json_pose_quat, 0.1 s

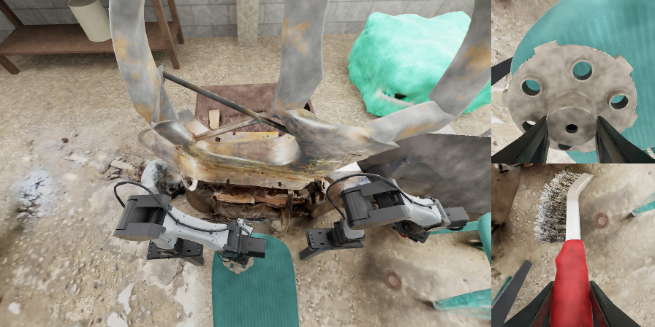R 4 -551 572, 4 -29 -96, -70 -69 18, 31. L -40 71 521, -2 -5 -100, -39 -92 5, 42. Camera -160 48 1379, 52 -3 -86, -5 -100 0
{"right": {"position": [0.004, -0.551, 0.572], "rotation": [0.129, 0.917, -0.371, 0.074], "gripper": 0.031}, "left": {"position": [-0.040, 0.071, 0.521], "rotation": [0.025, 0.980, -0.199, -0.005], "gripper": 0.042}}

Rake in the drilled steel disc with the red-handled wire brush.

{"right": {"position": [-0.012, -0.561, 0.559], "rotation": [0.138, 0.889, -0.433, 0.055], "gripper": 0.000}, "left": {"position": [-0.058, 0.081, 0.487], "rotation": [-0.009, 0.976, -0.217, -0.002], "gripper": 0.000}}
